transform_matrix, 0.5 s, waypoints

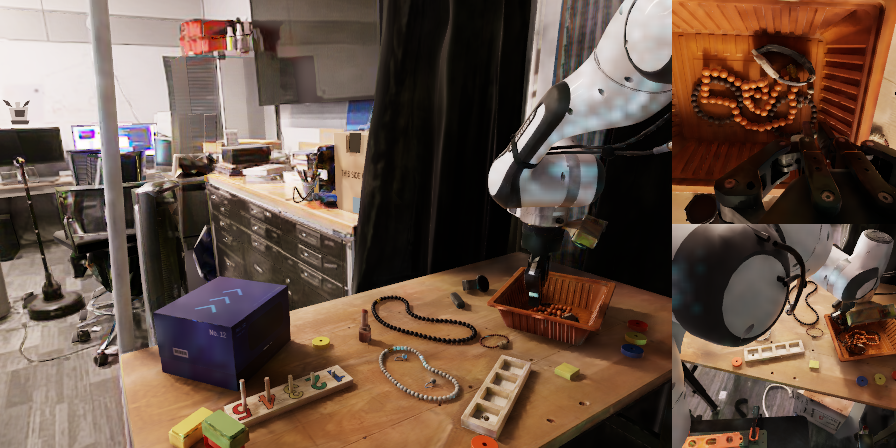R 465 -406 73, 0 -1 -100, -18 98 -2, 7. Camera 128 478 466, 70 -67 -25, -69 -72 -3
matrix: -0.983 -0.181 0.003 0.465 -0.181 0.983 -0.015 -0.406 0.000 -0.015 -1.000 0.073; gripper: 0.007

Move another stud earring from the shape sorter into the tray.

matrix: -0.983 -0.184 -0.002 0.472 -0.184 0.983 -0.002 -0.414 0.002 -0.001 -1.000 0.047; gripper: 0.000
